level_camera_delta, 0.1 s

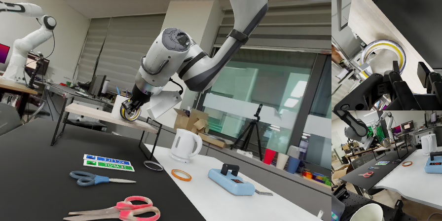R -123 36 632, -28 57 77, -48 61 -63, 34. Camera 264, 0 0 100, 95 -30 0

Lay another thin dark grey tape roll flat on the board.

R495503503501499500501
